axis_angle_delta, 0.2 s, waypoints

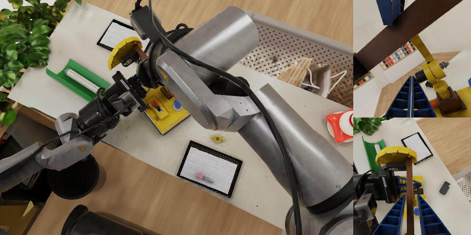R 474 -18 218, 27 42 -86, 85 -53 1, 22. L 509 3 123, 83 -52 18, -38 -78 -50, 1. Camera 228 -157 758, 27 10 -96, 35 -94 0

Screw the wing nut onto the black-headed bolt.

right position: 1.1 -1.6 3.6; rotation: -0.45 -0.35 0.82 5.6; gripper: 2.6
left position: 0.0 0.0 0.0; rotation: 0.54 -0.52 -0.67 0.1; gripper: 0.2
